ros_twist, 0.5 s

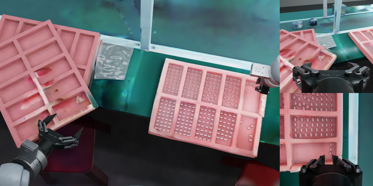R 607 -298 48, 17 0 -99, 98 -2 17, 20. L 300 341 176, 78 -21 -59, -26 -96 -1, 102. Camera 102 57 1249, 30 6 -95, 21 -98 0

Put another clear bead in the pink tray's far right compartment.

right_twist: {linear: {x: -0.229, y: 0.045, z: 0.023}, angular: {x: 0.15, y: 0.31, z: 0.02}}
right_gripper: {position: 0.020}
left_twist: {linear: {x: 0.000, y: 0.000, z: 0.000}, angular: {x: 0.00, y: 0.00, z: 0.00}}
left_gripper: {position: 0.102}
